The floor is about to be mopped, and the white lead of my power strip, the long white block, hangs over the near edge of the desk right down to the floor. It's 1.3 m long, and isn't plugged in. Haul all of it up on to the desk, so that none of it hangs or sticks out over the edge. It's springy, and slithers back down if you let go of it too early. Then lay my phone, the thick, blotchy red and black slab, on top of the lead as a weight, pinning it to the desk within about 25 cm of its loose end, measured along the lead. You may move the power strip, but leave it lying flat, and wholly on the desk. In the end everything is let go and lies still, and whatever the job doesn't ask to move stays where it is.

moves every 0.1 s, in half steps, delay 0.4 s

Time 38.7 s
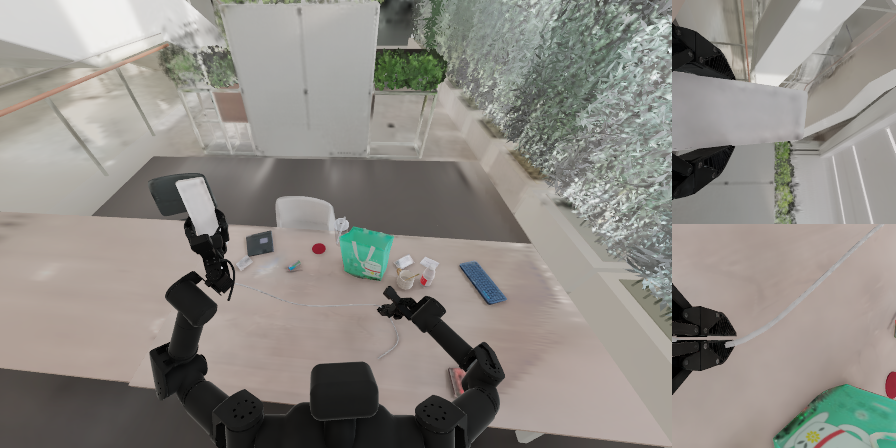C546 R554811401453581534558500581005e610729302 L385644408456478587589497545076e380717306

R558506485497482495495 L443622490485480481490
R556504486498482496495 L448626491485480481490
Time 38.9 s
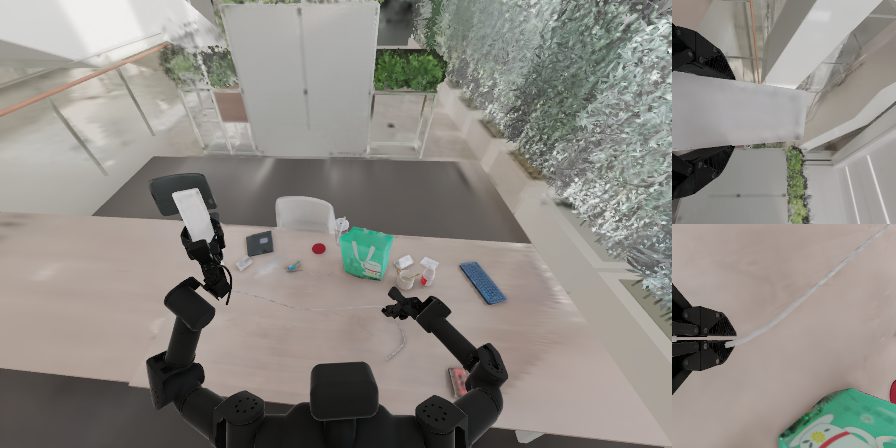C546 R559811400451582531553500585005e611728301 L378655407450484585586499551076e379722302

R559504487498484496495 L451628492484480479490
R559504487498484496495e499506498 L453632488484480479490
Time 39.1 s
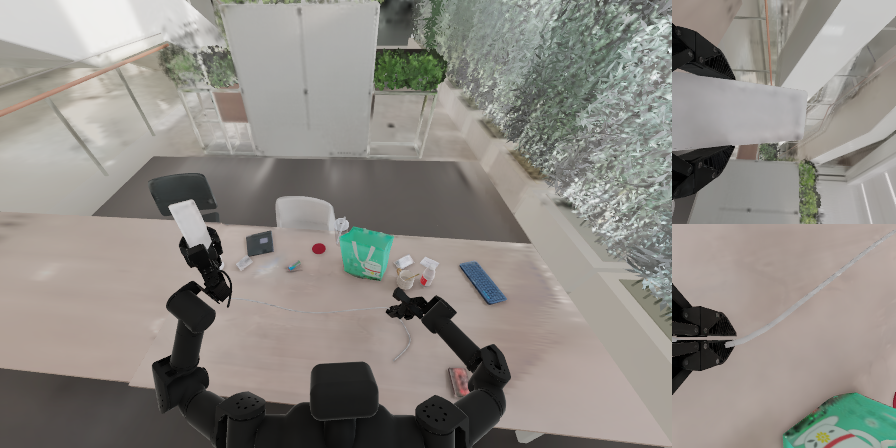C546 R564811398451583527548499588005e612726301 L371667407443492582582496557076e381728300

R559504487498484496495e496508500 L458632488485482481490e543560491
R552508486496484497495 L462636488485480481490e549562495
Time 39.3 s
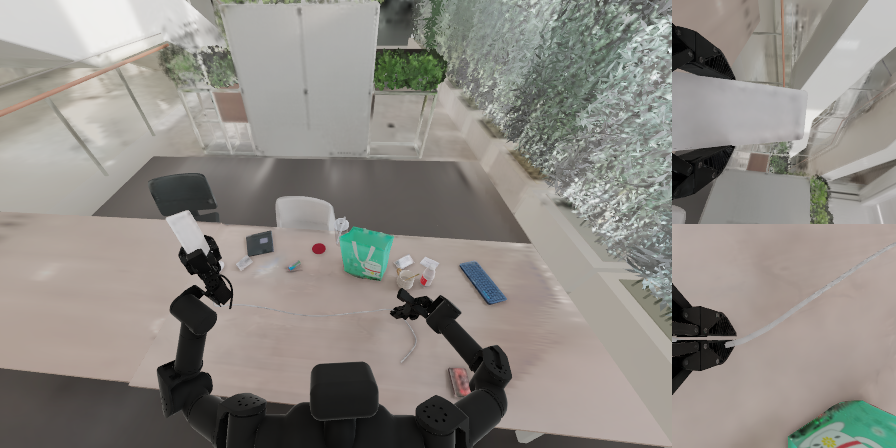C546 R569812397450584523541499591005e613726300 L366679405437500578578493563076e383733298

R549510486496484497495 L468640487484480479490
R541510492498486496495 L470640486485480481490
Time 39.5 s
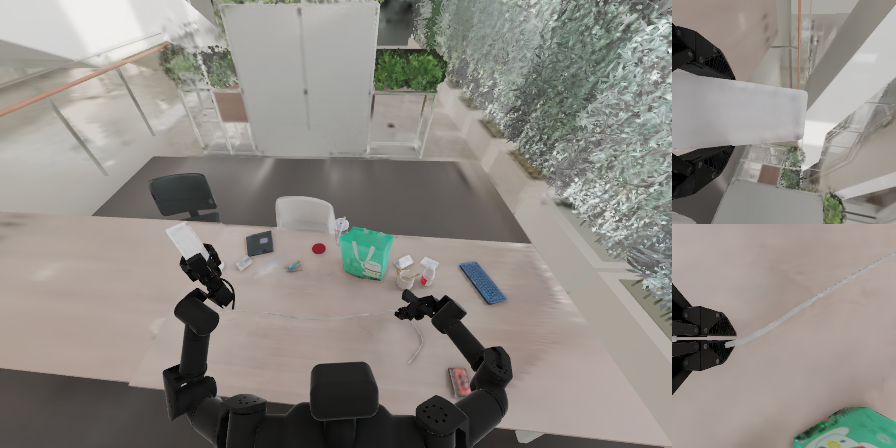C546 R575812396450584520535499594005e613725300 L361691405432508573572491568076e385738297

R537512492498486496495 L467638485484480482490
R523518492499492498495 L470640486483482480490e553542502
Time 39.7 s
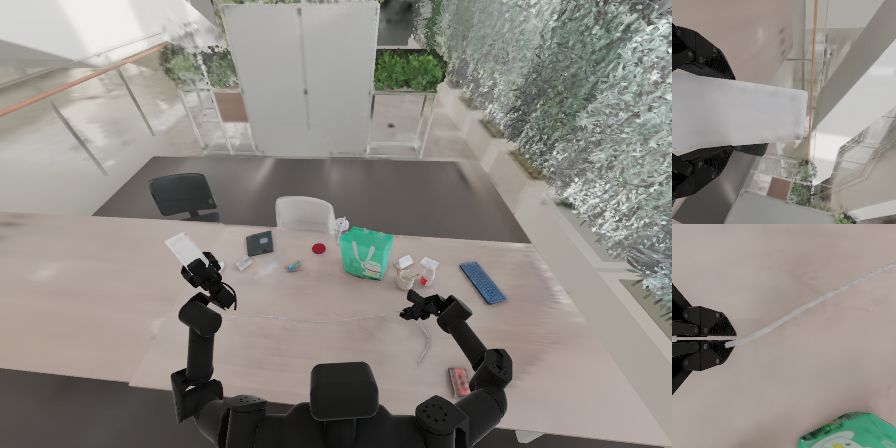C546 R580812394450585516529499596005e613726301 L356704403428516568567489574076e389744296

R516522496 L473638487485482481490e560540507
R507526496 L473640487486482478490
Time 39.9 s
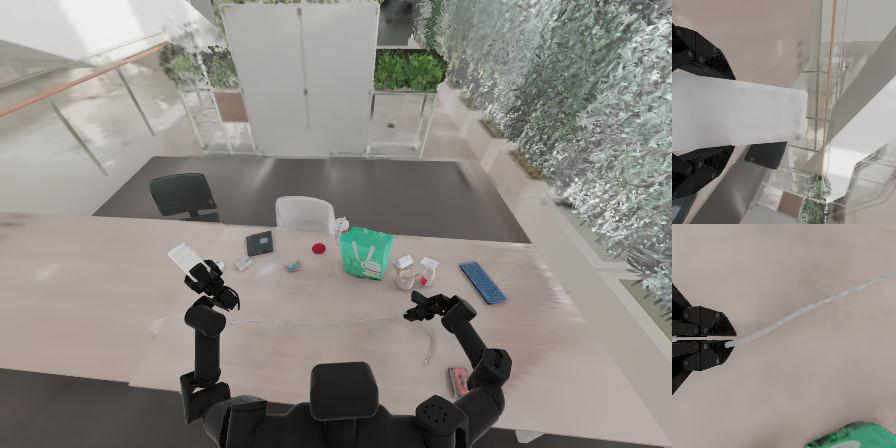C546 R585813393450586512524500597005e611727302 L353718402425525561560488579076e394749295

R503530496 L472638485484480479490
R500526496 L469636485485480481490
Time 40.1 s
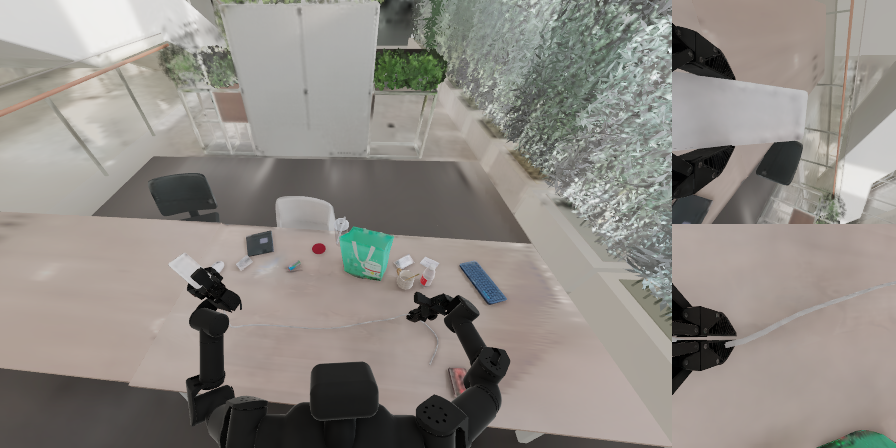C546 R588814392450586510519500598005e610727304 L349732401423533554554489584076e398753294

R500522496 L473634487485482481490e541512522
R500516496 L473636487485482481490e540506529
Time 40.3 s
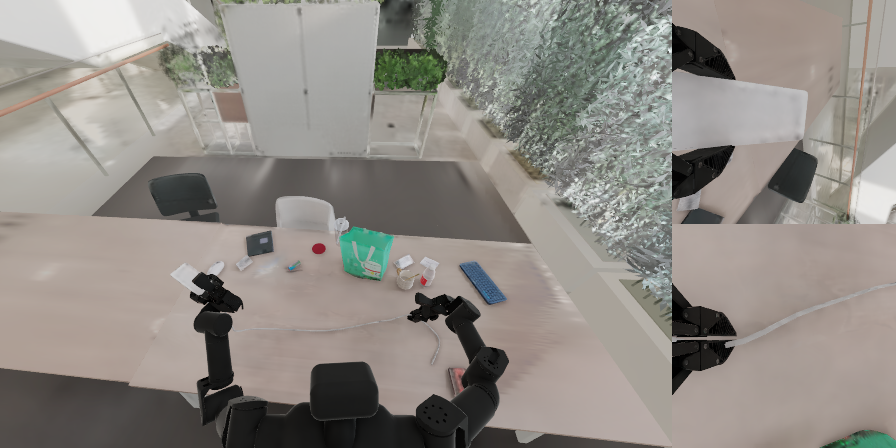C546 R589816392450586510519500598005e609728305 L346746400422542547547489587076e403756295

R500514496 L476636488486480478490
R500508496 L473634487484480479490
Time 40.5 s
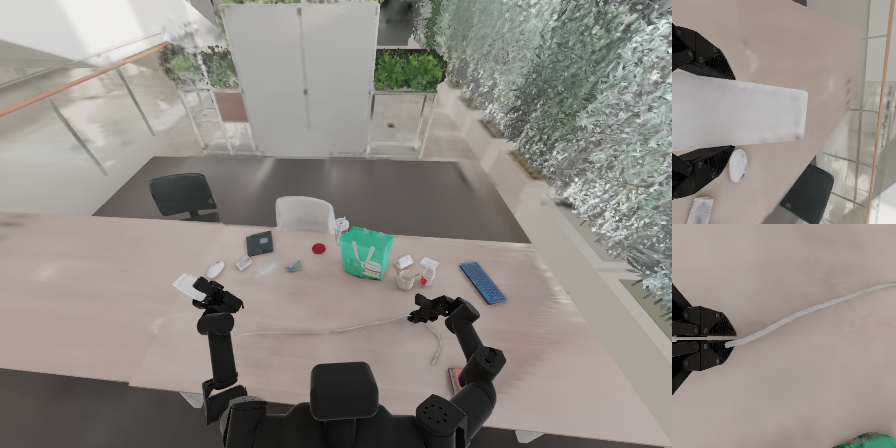C546 R590819392451586510519500598005e607729306 L343760398422549539540490591076e407758295

R500506496 L473632487485482481490
R500504496 L476624488486482482490
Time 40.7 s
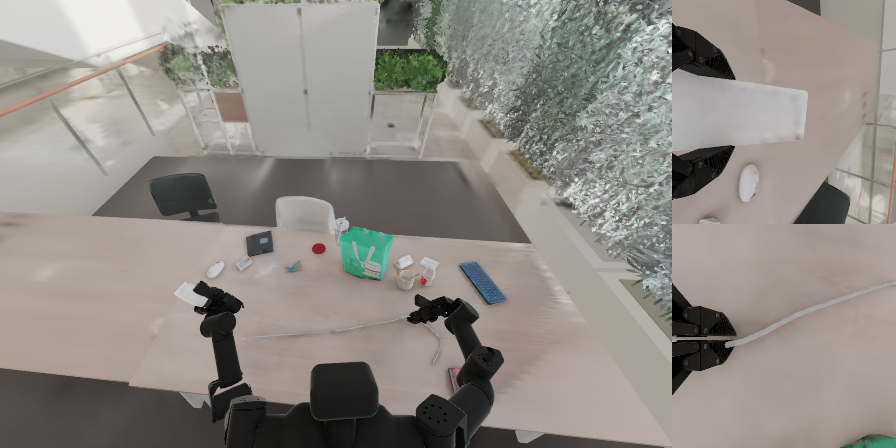C546 R590820392451586510519500598005e606730306 L340774397423556531533493594076e410759297

R500504496 L479616491486482482490
R498504496 L487586498493490490490
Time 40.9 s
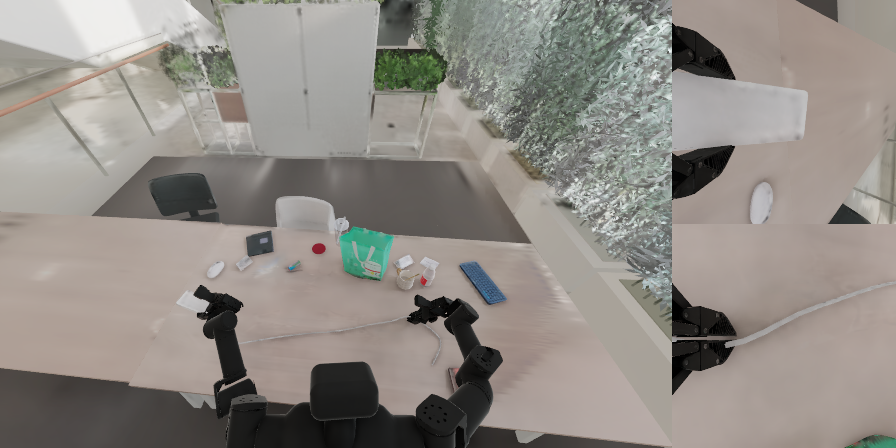C546 R590821392451586510519500598005e606730307 L337788395426563523526495596076e412758301

R498504496 L493562499
L499548498
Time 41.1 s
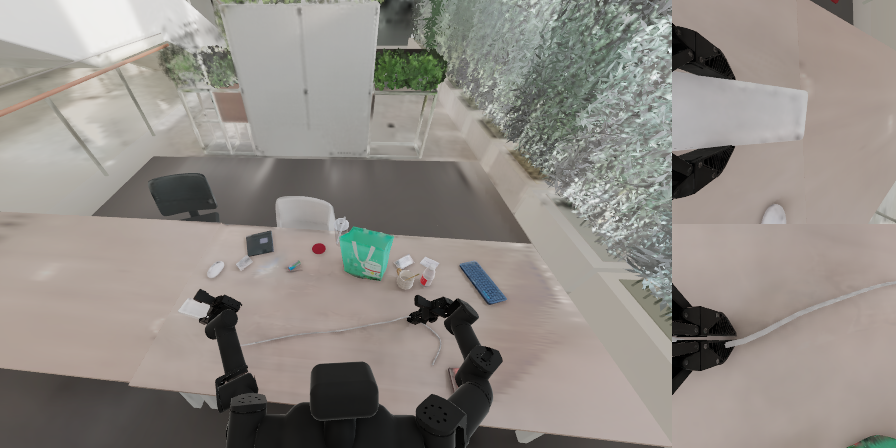C546 R590821392451586510519500598005e606730307 L334801394429569515519498598076e413756305

L500538496
L498520501
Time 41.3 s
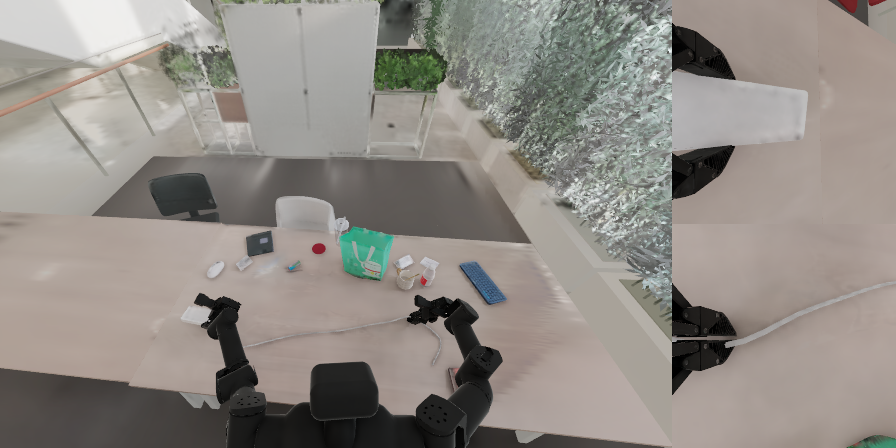C546 R590821392451586510519500598005e606731307 L332812393432573508514501599076e412752310

L497510499
L500506500
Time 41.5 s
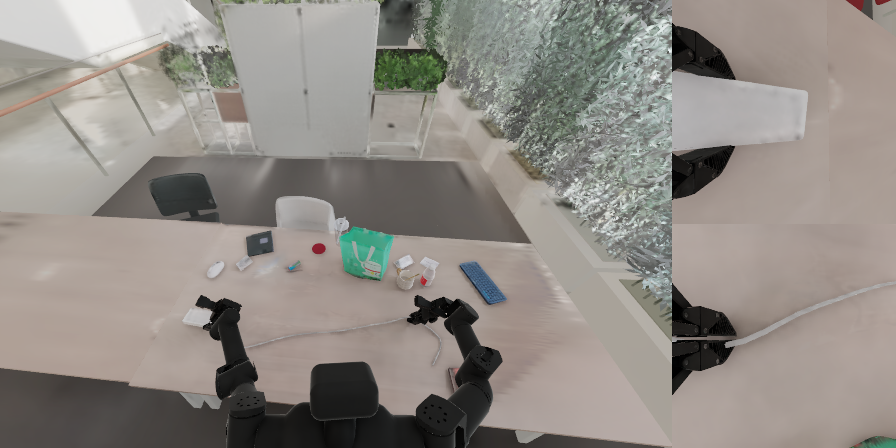C546 R590821392451586510519500598005e606731307 L332818393433574508513501599076e412750312

L499506498
L500504500
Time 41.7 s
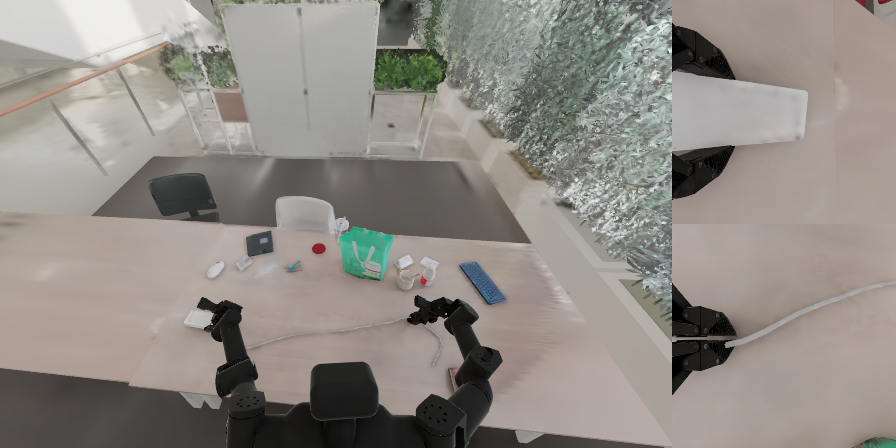C546 R590822392451586510519500598005e606731307 L332822393433574508513502599076e412750313

hold
hold
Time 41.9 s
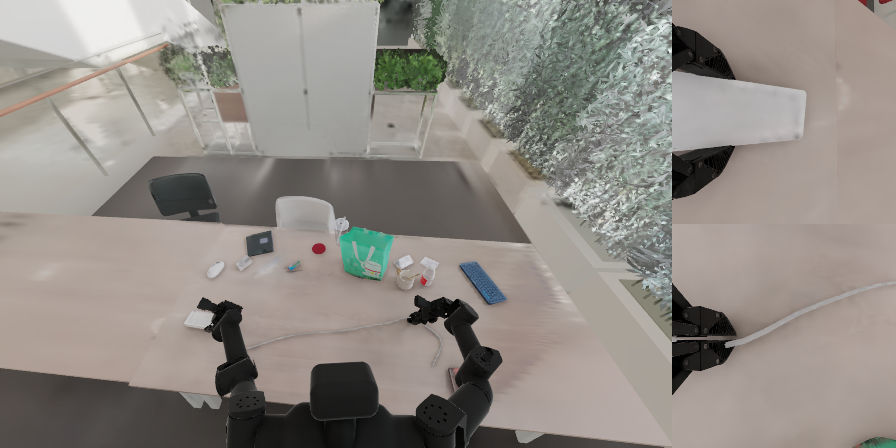C546 R590822392451586510519500598005e605731307 L332822393433574508513501599076e412749314

hold
hold
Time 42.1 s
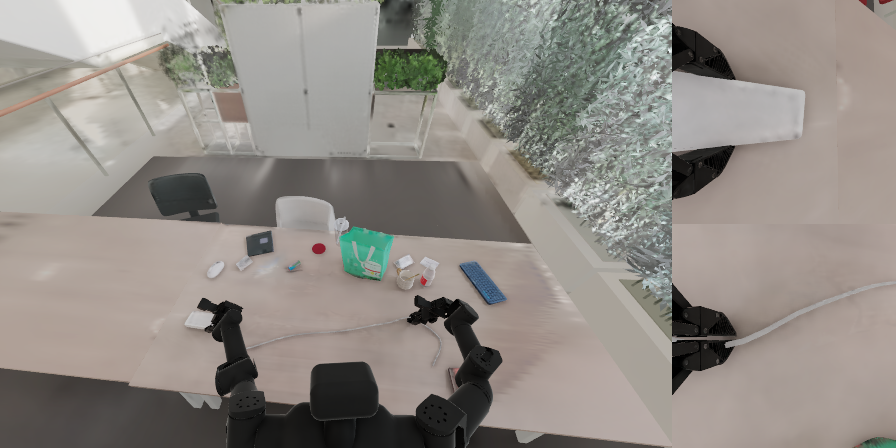C546 R590822392451586510519500598005e605731307 L332823393433574508513502599076e412749314

R500500500500500500535 L499502498500502500533
R500500500500500500535 L499502498500502500533
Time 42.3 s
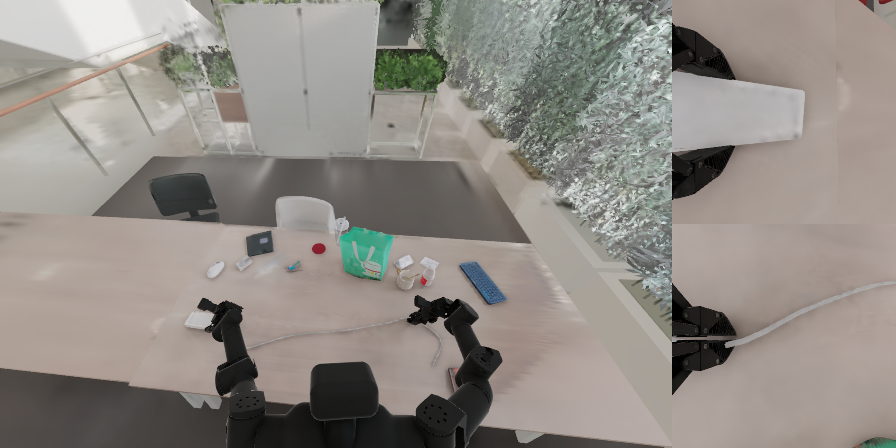C546 R590822392451586510519500598005e605731307 L332823393433574508513502599076e412749314

R500500500500500500529 L499502498500500500528
R502500499500500500512 L502502499499500498514
hold
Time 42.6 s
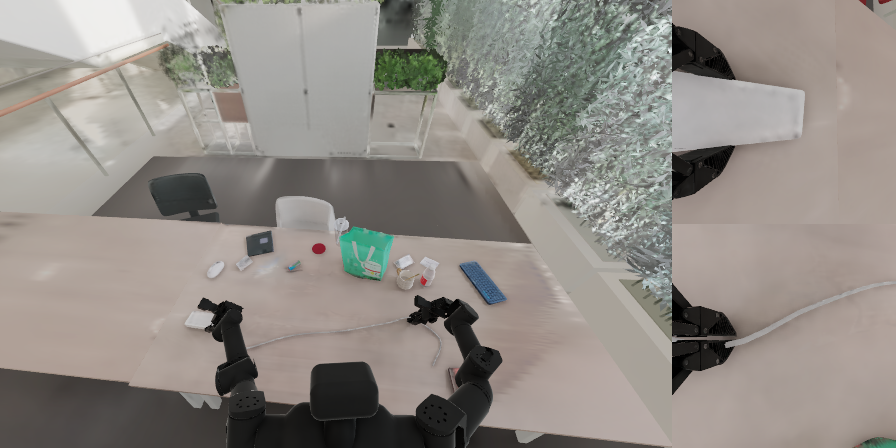C546 R590822392451586510519500598007e605731307 L332823393433573508513502599077e412749314

hold
hold
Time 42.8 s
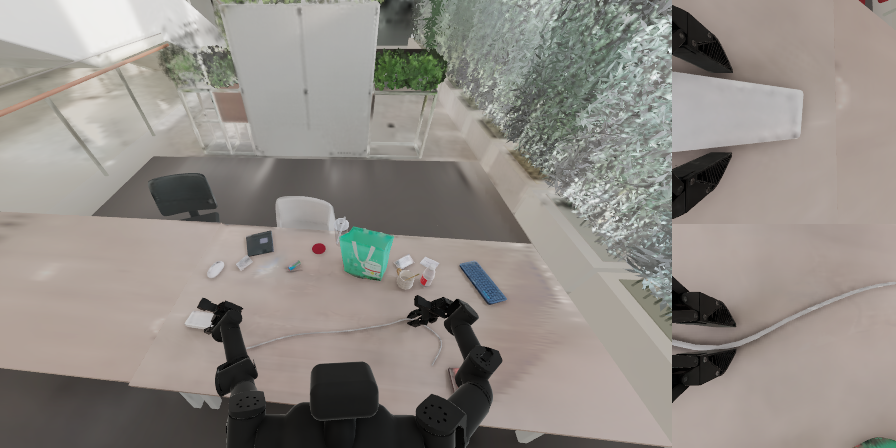C546 R590822392451586510519500598032e605731307 L332823393432573508513501599099e412749314

hold
R511470499500500500540 L518480495
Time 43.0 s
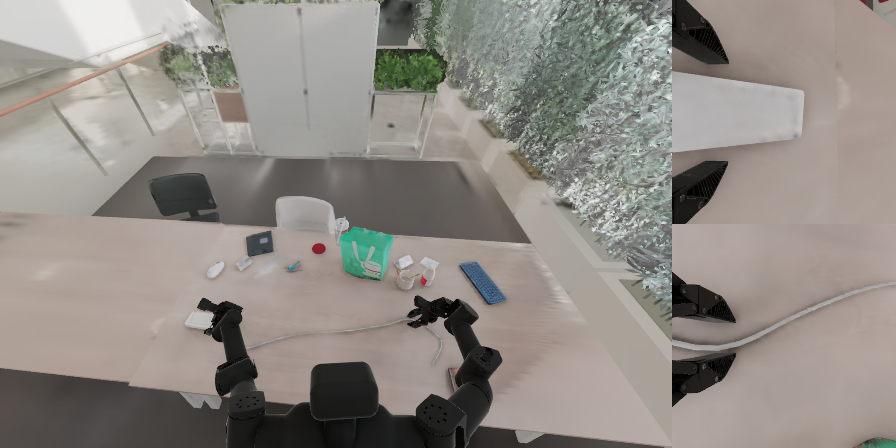C546 R590822392450586510519500598038e605731307 L332823393433574508514502599108e412749314

R519442497500500500540 L537460492
R533412489501500502540 L555444493
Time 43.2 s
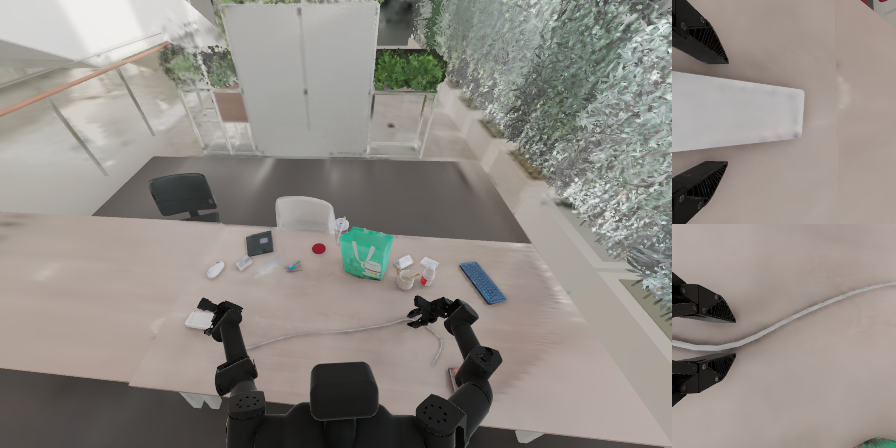C546 R590822392450586510519500598039e605731307 L332823393433574508514502599108e412749314

R537398485501500502540 L563436492
R546426458501522497530 L558438494
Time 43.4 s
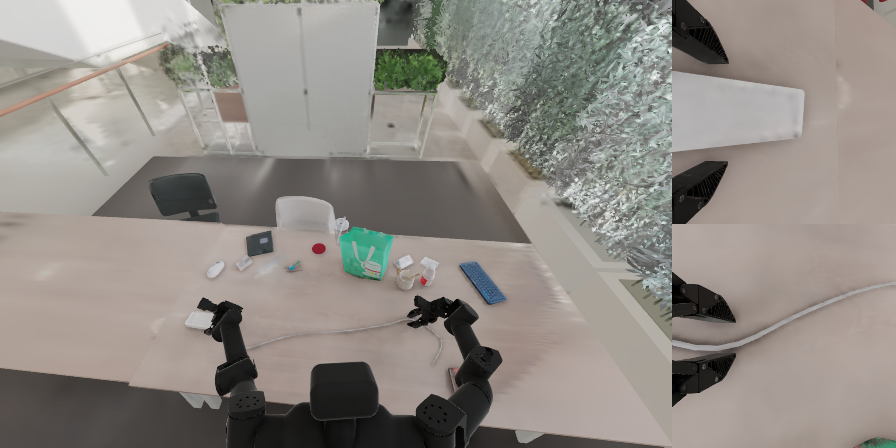C546 R590821391451586509519500598043e606730306 L332822393433574508513502599108e412750313

R544456434501542497520 L549446495
R547490396494548497508 L537460497
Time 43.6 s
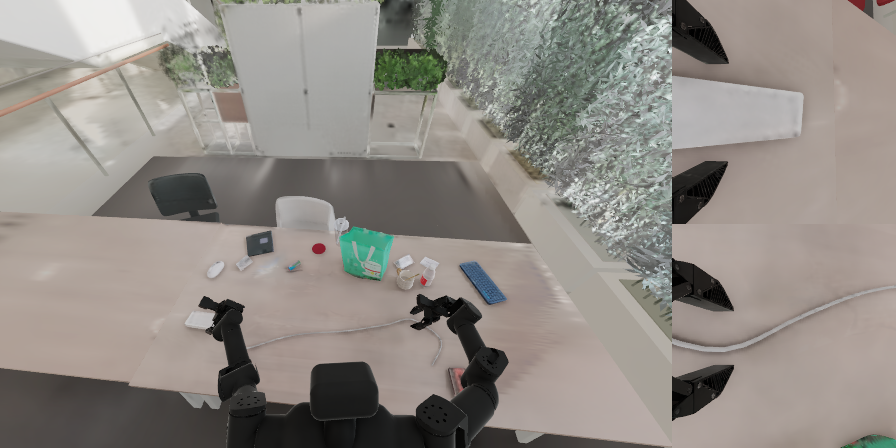C546 R592815390450586509519501598072e610727304 L337817392433574507513502599108e415754310

R545502388494548497500 L529472499
R546504385494548497500 L515486499
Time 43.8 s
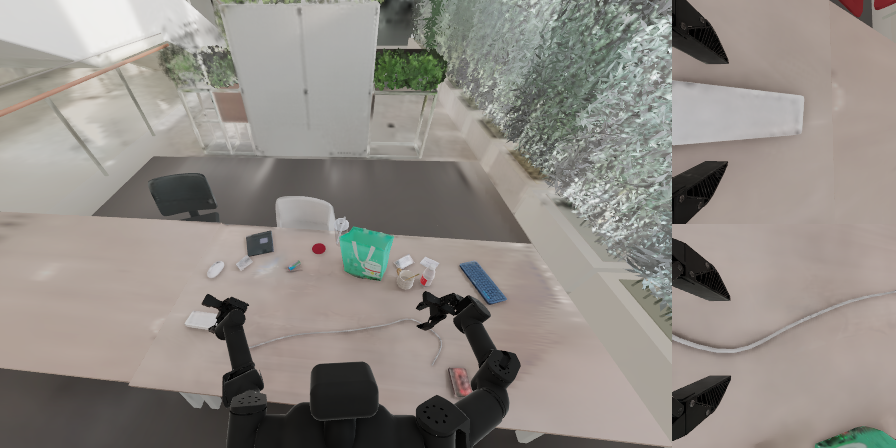C546 R596806389450586511522500597094e616722298 L343810391433574507513502599108e418757306

R548506385492548497500 L506498499
R548508385492550497500
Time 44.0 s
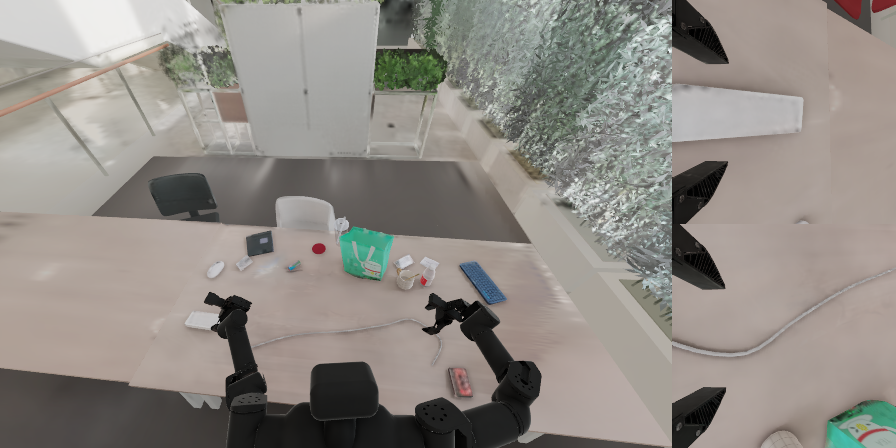C546 R601802382453586520539500592107e623715287 L348805391433574508513502599108e420759305

R548508385494550497500
R548506385495550498500e487402455
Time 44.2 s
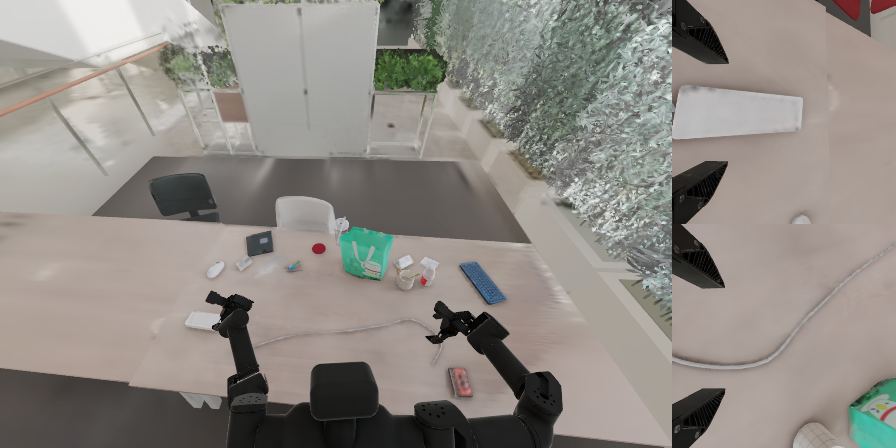C546 R605802372458587527555500583108e628706276 L350803391433574508513502599108e421760304

R547506387495550498500e482408466
R549510382492548497500
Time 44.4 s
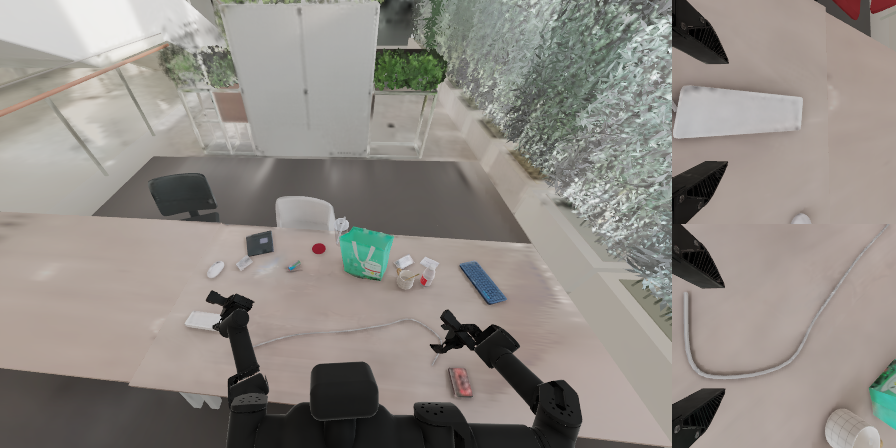C546 R610802362464587533570501572108e629696268 L350802391433574508514502599108e422760304

R542508383492550497500
R543506392495548498500 Le490500494
